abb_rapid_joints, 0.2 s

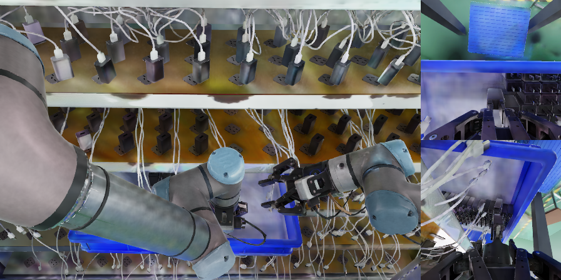R joints 75 -94 149 -138 -37 -116, 361 -140 9, 15 79 -59, -97 -1 -25, 51. L joints 23 -60 116 -151 -80 -64, 384 -40 -133, 21 -1 -98, 3 100 -1, 15. Camera -110 6 661, 71 -2 -70, -1 -100 1
T_ROB_R: MoveAbsJ [74.8,-93.8,148.6,-138.2,-37.0,-115.7], vmax, fine, tool0;
T_ROB_R: g_MoveTo 51.5;
T_ROB_L: MoveAbsJ [22.9,-60.3,116.2,-151.1,-79.7,-64.1], vmax, fine, tool0;
T_ROB_L: g_MoveTo 15.0;

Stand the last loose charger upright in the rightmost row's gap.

T_ROB_R: g_MoveTo 51.9;
T_ROB_L: MoveAbsJ [23.4,-60.0,117.8,-152.8,-79.6,-63.1], vmax, fine, tool0;
T_ROB_L: g_MoveTo 0.0;
